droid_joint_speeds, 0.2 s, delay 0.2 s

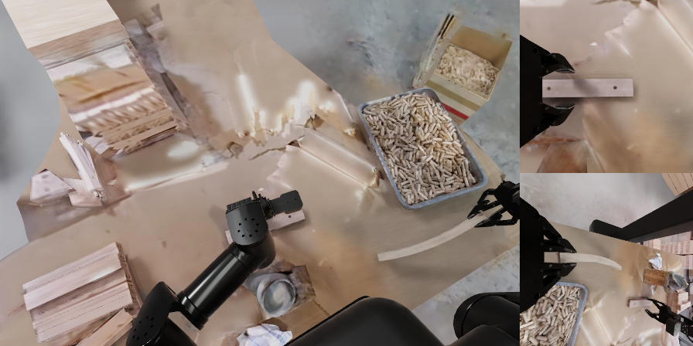R joints 63 -61 -39 -71 -16 -52 85, 121 -543 164, -3 55 -83, 100 6 0, 19. L joints -42 8 -80 -83 -26 61 -70, 389 -49 43, -2 -11 -99, -99 17 0, 64. Camera 206 42 1015, 31 -17 -93, -47 -88 0

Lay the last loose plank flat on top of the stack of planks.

[0.01, -0.01, 0.00, 0.00, 0.00, 0.00, -0.01, 1.00, 0.03, -0.03, 0.00, 0.07, 0.01, -0.03, 0.06, 0.40]
